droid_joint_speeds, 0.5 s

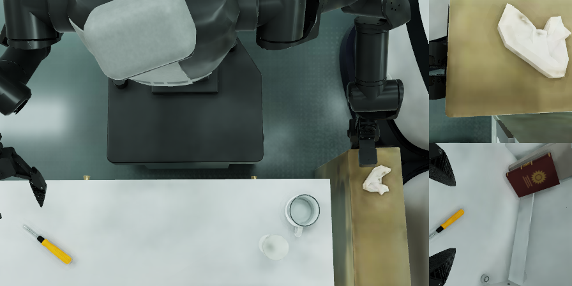R joints 19 -8 -28 -153 17 71 60, 373 -340 222, 77 22 -60, 27 -96 0, 92. L joints 33 44 5 -86 37 38 1, 177 556 -151, 27 18 -95, -1 -98 -19, 3. Camera 393 103 1426, -15 0 -99, 1 100 0

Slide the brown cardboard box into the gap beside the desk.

[0.00, 0.00, 0.00, 0.00, 0.00, 0.00, 0.00, 0.00, -0.13, 0.00, -0.04, 0.03, 0.00, 0.05, -0.01, 0.96]
